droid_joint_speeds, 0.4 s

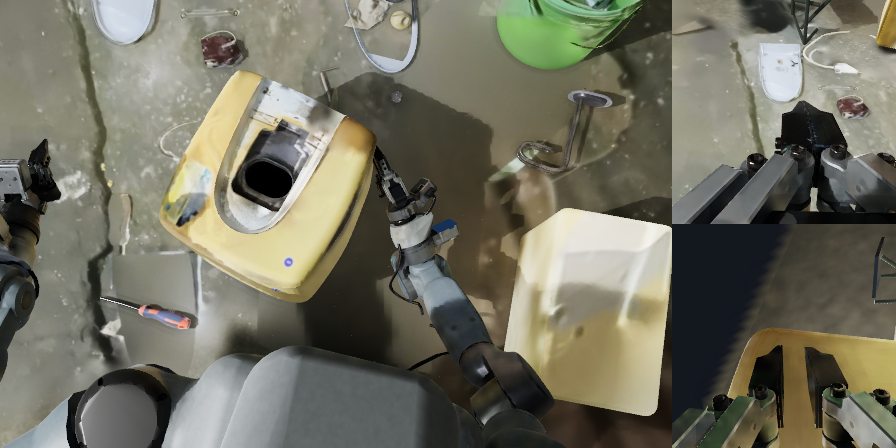R joints -45 81 -24 38 111 -6 -74, 509 38 278, 67 58 47, 35 31 -88, 14. L joints 149 -45 -85 -122 -72 -2 -7, 337 568 433, 88 24 -42, 26 -97 0, 0. Camera 104 17 1443, 20 5 -98, 23 -97 0

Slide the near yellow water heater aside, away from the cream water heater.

[0.01, 0.00, -0.02, 0.01, -0.01, 0.00, 0.01, 0.85, 0.00, 0.00, 0.00, 0.00, 0.00, 0.00, 0.00, 1.00]
